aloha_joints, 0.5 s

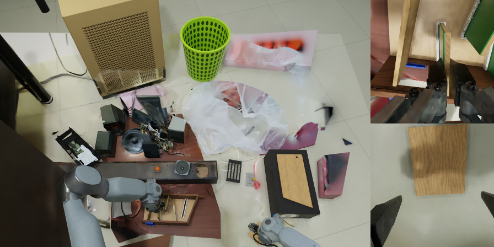R joints -43 23 -44 96 138 -1 45, 232 -362 36, 0 0 -100, -71 -70 0, 94. L joints -19 -62 111 -91 -164 8 -36, 335 157 84, -10 -2 -99, 16 -99 0, 6. Camera 74 -16 1528, 48 3 -88, 2 -100 -2
[-0.332, -1.084, 1.935, -1.583, -2.858, 0.143, -0.623, 0.06, -0.755, 0.405, -0.763, 1.684, 2.401, -0.023, 0.788, 0.92]

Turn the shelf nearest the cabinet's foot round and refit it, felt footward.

[-0.278, -1.041, 1.861, -1.607, -2.798, 0.118, -0.688, 0.00, -0.755, 0.405, -0.763, 1.684, 2.401, -0.023, 0.788, 0.93]
